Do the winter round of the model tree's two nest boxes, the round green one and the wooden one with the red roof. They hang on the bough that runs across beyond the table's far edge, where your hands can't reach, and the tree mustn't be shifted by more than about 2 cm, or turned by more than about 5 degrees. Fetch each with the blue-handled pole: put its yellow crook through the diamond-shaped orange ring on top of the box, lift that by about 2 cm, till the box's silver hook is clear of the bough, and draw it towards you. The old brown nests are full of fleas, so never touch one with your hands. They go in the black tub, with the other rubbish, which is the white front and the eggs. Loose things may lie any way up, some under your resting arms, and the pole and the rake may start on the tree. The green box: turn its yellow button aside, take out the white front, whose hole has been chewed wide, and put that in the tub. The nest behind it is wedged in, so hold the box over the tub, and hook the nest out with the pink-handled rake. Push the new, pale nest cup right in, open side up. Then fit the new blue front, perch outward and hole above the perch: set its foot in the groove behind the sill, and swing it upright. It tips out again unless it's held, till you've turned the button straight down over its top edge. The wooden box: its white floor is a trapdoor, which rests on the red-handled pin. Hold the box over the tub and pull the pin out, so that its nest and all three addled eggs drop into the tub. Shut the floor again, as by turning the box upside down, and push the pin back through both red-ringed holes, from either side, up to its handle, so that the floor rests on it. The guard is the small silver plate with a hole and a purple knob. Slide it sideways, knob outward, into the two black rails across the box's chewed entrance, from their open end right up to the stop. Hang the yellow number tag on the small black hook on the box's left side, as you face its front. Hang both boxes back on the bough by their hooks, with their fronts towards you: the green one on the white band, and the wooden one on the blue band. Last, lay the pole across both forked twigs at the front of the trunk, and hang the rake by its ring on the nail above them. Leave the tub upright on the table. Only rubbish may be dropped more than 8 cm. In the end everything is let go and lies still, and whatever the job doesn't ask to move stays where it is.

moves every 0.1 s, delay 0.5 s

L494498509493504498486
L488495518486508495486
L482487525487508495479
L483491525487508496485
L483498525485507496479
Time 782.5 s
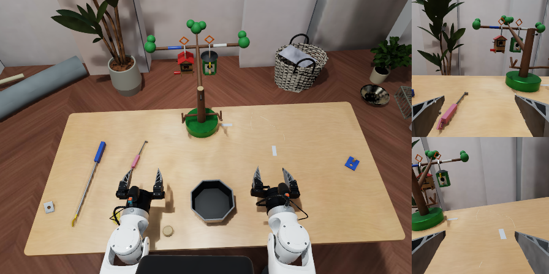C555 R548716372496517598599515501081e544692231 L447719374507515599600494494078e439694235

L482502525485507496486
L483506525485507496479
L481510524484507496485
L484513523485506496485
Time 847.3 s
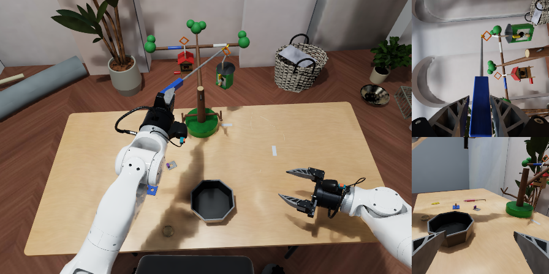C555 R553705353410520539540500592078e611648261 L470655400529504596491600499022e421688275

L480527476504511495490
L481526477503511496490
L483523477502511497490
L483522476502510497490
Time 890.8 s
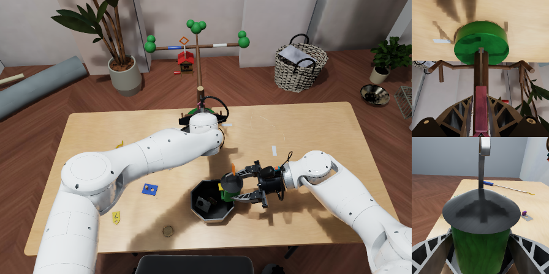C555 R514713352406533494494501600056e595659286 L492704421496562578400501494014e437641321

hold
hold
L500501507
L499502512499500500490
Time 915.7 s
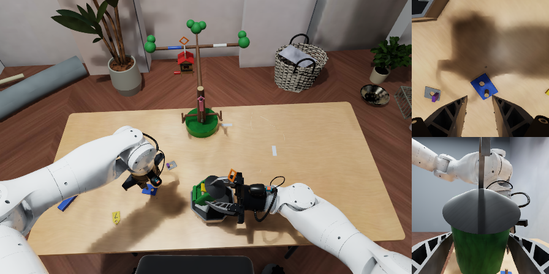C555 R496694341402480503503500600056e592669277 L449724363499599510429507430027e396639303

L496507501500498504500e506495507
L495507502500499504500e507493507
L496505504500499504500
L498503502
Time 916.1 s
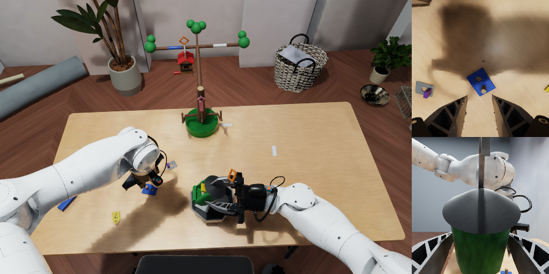C555 R496694341402480503503500600056e592669277 L447727365492599511432502427027e398639305

hold
hold
hold
L498509501
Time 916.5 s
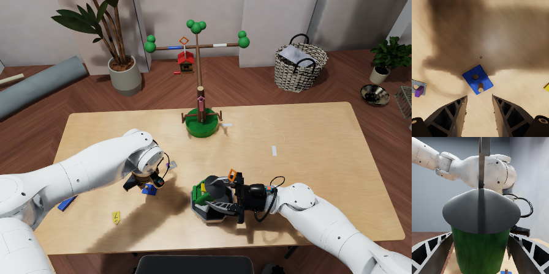C555 R496694341402480503503500600056e592669277 L445729366487599511433499425027e400638307

L497515502501500500500
L497516499
L499514499
L500512500
L500510499
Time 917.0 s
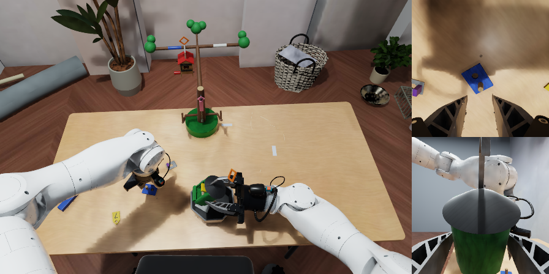C555 R496694341402480503503500600056e592669277 L445731366487598511433500425027e401639308

L499509499
L500509499
L500507499
L500506499
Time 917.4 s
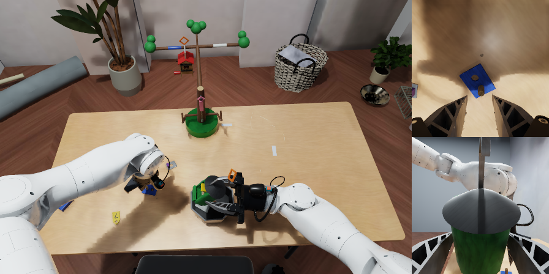C555 R496694341402480503503500600056e592669277 L444736367487598512434500425027e402641308

L500506500
L500505499500500500473
L500502499500500500473
L500501499500500500487
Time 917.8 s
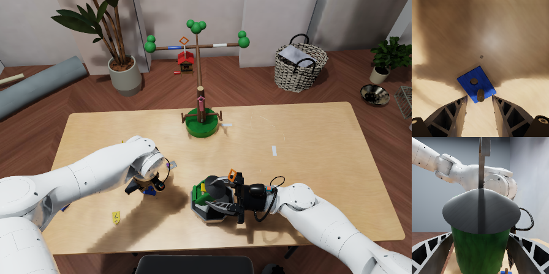C555 R496694341402480503503500600056e592669277 L444738367487598512434500425027e402642308

L500501499500500500492
L500501499500500500492
L500501499500501500492
hold
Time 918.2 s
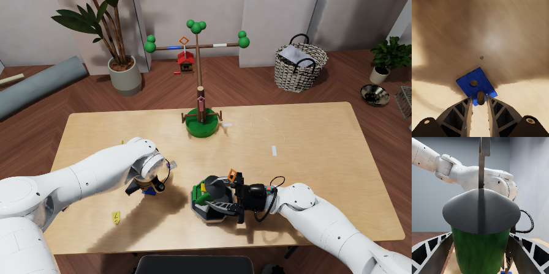C555 R496694341402480503503500600056e592669277 L444739367487598512434500425008e403642308

hold
hold
hold
hold
L500486499
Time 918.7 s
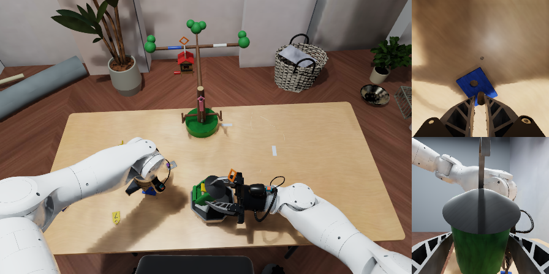C555 R496694341402480503503500600056e592669277 L444739367487598512433500425008e402642308

L500472499
L506466501501499494492
L512470499502498488492
L515475496502498484492
L518478493502498482492
L518480492502497481492
L519481491501498480492
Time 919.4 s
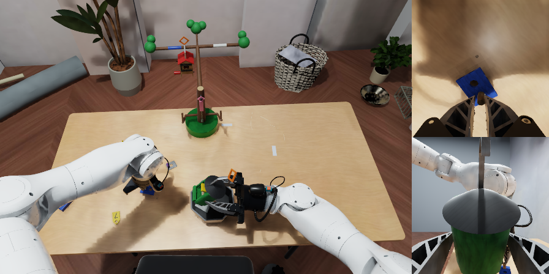C555 R496694341402480503503500600056e592669277 L445730365492599511434503425008e398639305

L518480491501498481492
L517480491500498481492
L518480491500498481492
L516481492500497481492
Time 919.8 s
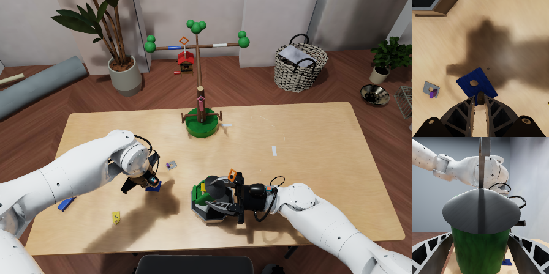C555 R496694341402480503503500600056e592669277 L452722361518598512440521423008e390637297

L517481490499498481492
L516481490499498481492
L517481491499499481492
L516481491499499481492
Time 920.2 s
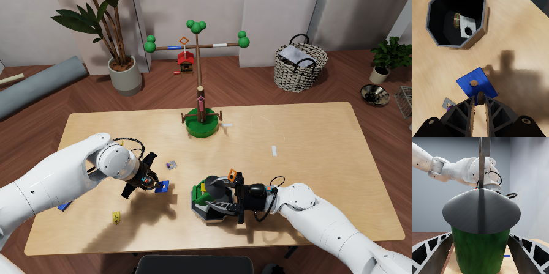C555 R496694341402480503503500600056e592669277 L458716357541590512449534421008e384637290

L516481492499498481492
L516481491498499481492
L516482490498500481492
L515482491498499482492
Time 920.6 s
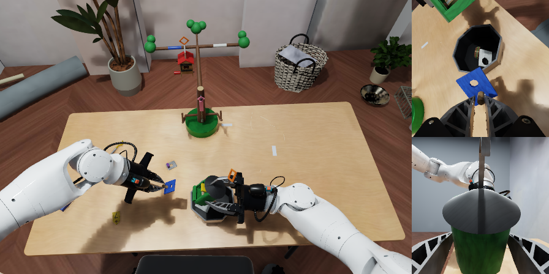C555 R496694341402480503503500600056e592669277 L466708352565575511462545419008e380637283

L515482491497499482492
L516482491497500481492
L515483491497500482492e502512497
L516483490497501482493e503514498
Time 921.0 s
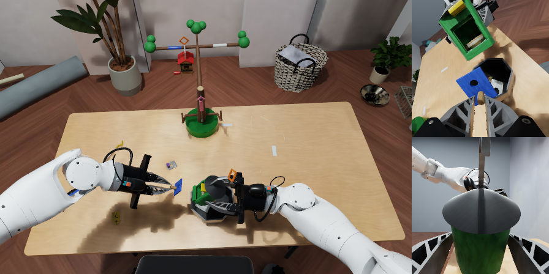C555 R496694341402480503503500600056e592669277 L474699347586551509479551417008e378638279

L511489495498500489493
L503498500499500497493
L501498502
L501498502
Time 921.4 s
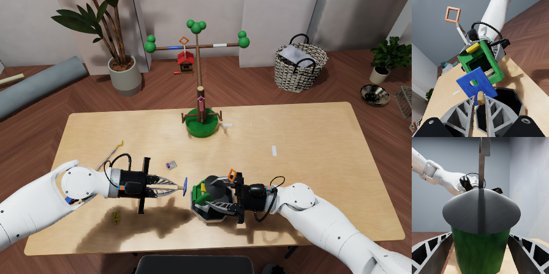C555 R496694341402480503503500600056e592669277 L480691342596526507492551414008e378640277

L501497502
L501497502
L501498501
hold
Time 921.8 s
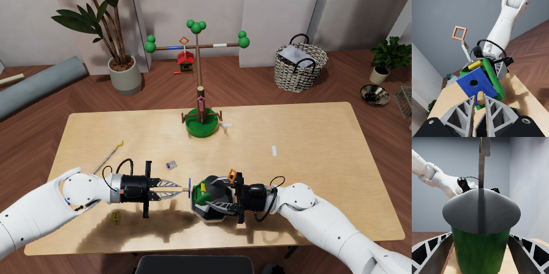C555 R496694341402480503503500600056e592669277 L482690341598521506495550413008e378642277

hold
L507502500499502502493
L513505498498505503493
L511504499499503502493
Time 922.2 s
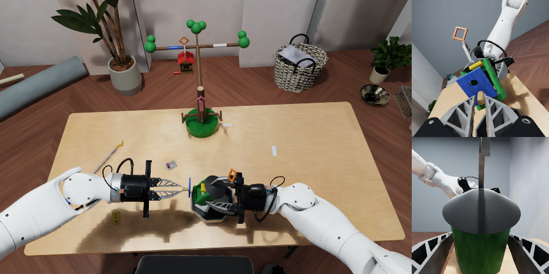C555 R496694341402480503503500600056e592669277 L482690341598520506495550413008e379643278

L507505501
L506505499
L506505498
L503505500
L501503503
L501503504
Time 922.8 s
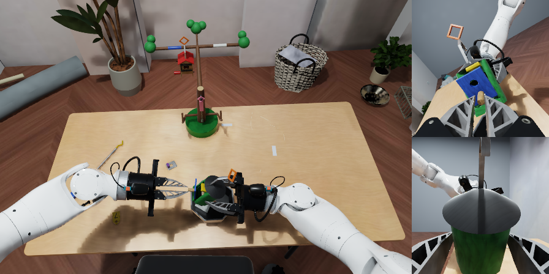C555 R496694341402480503503500600056e592669277 L486691342597523503491548413008e380644280

L500502505501499500493
L500501502502497504493
L500501499502496508493
R499499498 L500500497502497510493
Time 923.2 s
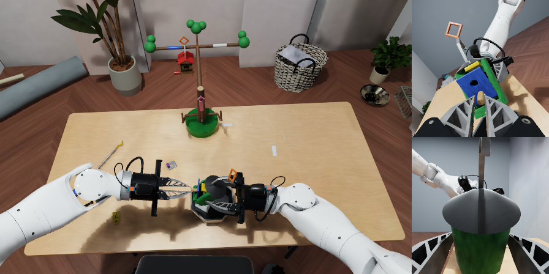C555 R496694342402481504504500600056e592669277 L488692342597523502491548413008e381645281

R499499498 L500500497502497510493
L499502498501498508493
L497504498500500507493
L496505499500500509493
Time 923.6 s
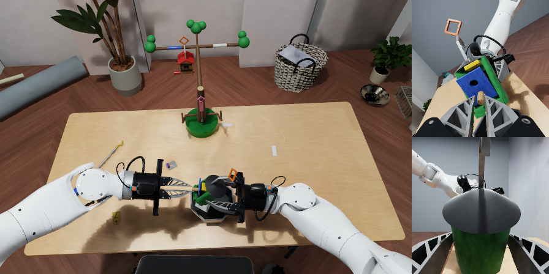C555 R496695342402481504504500600056e592669277 L488693342596528506490550414008e381644281

L495505500500500510493
L497502500500500511493
L500501500500499513493
L502500500500500514493
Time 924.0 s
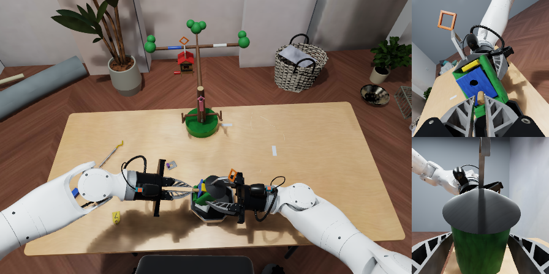C555 R496695341402481503503500600056e592669277 L488693342591541509486549414008e379641279

L502499501500500513493
L501499501501500507493
hold
hold
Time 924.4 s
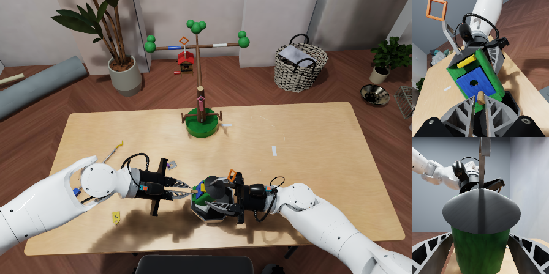C555 R496694341402480503503500600056e592669277 L487694342584554509479547414008e380640281

hold
L500501500500500500515
L500501500500500500515
L500501500500500500511
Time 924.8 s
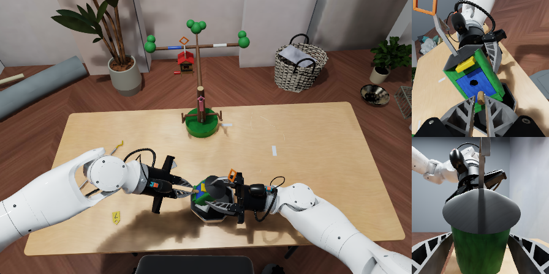C555 R496694341402480503503500600056e592669277 L488694342577563509474544414008e381639283

R501501502
R501501502
hold
hold
L496497500
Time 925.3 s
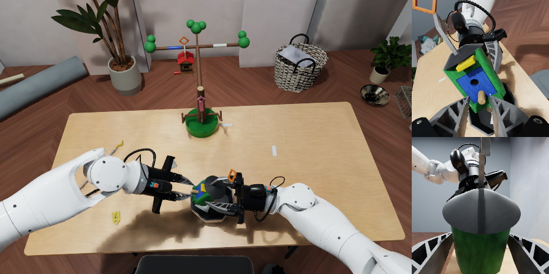C555 R496694341402480503503500600056e592669277 L488694342577563509474545414022e380639283

L491493500
L489490501
L490490501499499500500
L498488498493496500495
L504485497488493500495
L509482496486493500491
L510483495485493500493
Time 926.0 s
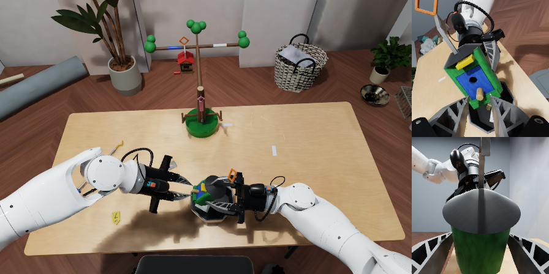C555 R496694341402480503503500600056e592669277 L485692342577563509474544414022e380638282

L511483496486492499493
L510483496485492499500
L510484496486493500492
L510485497486493500494
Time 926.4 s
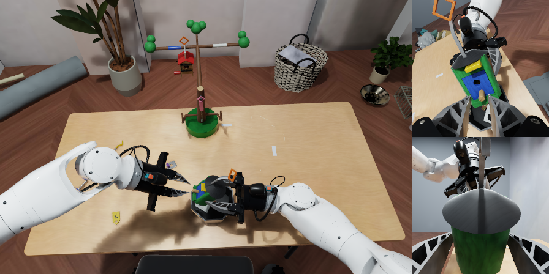C555 R496694341402480503503500600056e592669277 L486686340576565504482526405013e380637283

L510491499492496500500
L509498501498498500500
L508502500
L508504499
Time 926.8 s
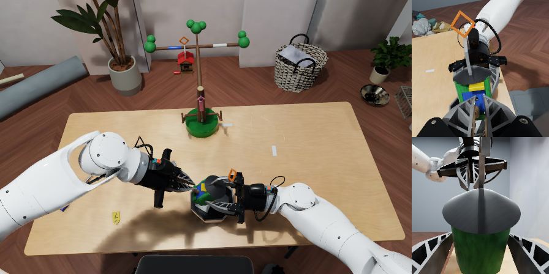C555 R496694341402480503503500600056e592669277 L491681337576565498494504400000e382637287

L502509498
L495514498
L492516501e498508494
L492515503e499508495
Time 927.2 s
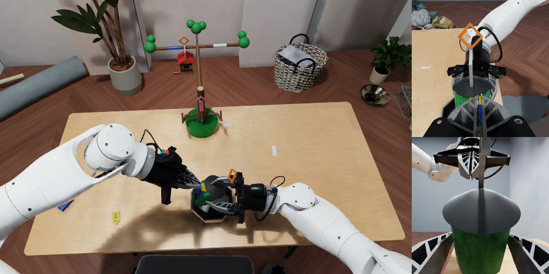C555 R496694341402480503503500600056e592669277 L494680338576565498497500400000e384637290

L495509506
L496505507
L498502504
hold
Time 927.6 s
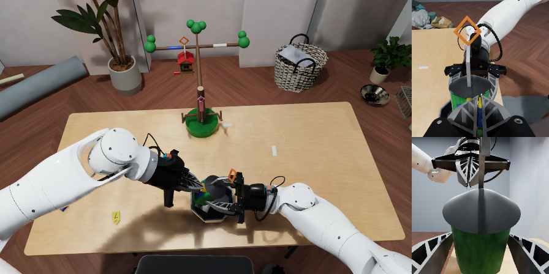C555 R496694341402480503503500600056e592669277 L493685337576565497497500400000e384639290

L498499498
L495497496
L485491497
L478486499
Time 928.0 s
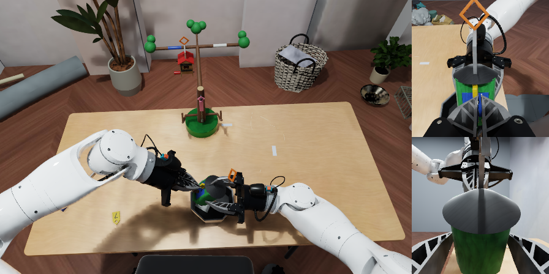C555 R496694341402480503503500600056e592669277 L492687340576565497497499400000e384640289

L485489502
L496495501
L500498499
hold
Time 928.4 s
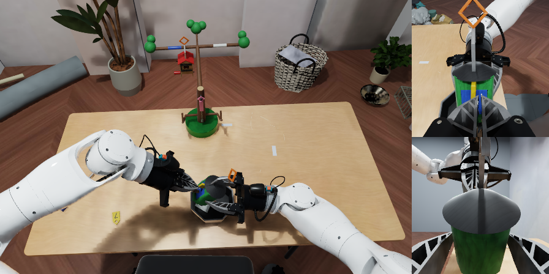C555 R496694341402480503503500600056e592669277 L489686338575565496496499400000e383639288

hold
hold
hold
hold
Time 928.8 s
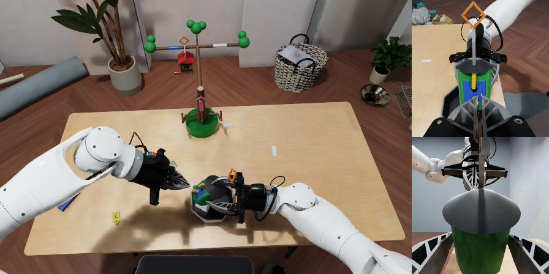C555 R496694341402480503503500600056e592669277 L486683339575566497497499400000e381637285

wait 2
R505505503500499494490 L487506507501497500514
R509510506500498489490 L475511514501493500507
R513510508501498488490 L469516517500491500500
R507506505501499493490 L482511508500495500500
R508507505501499492490 L482511508500495500505
R511512506500499489490 L476513512500493500505
R513511509501499488490 L468517515500491500500
R513512508501498488490 L469517514500491500505
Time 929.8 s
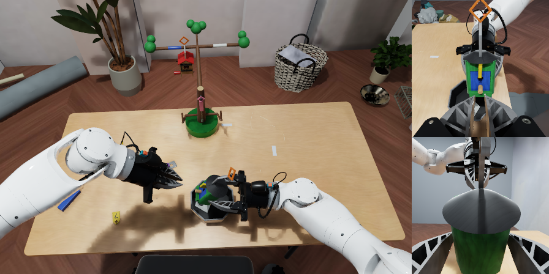C555 R499697343400492501501500600056e594667278 L478686343576565504504501400005e379637281

R513511508500498488490 L468518512500491500505
R514511508500499488490 L469517511500491500500
R513511508501498488490 L468518510500490500505
R513512508501498487490 L468518509500491499505
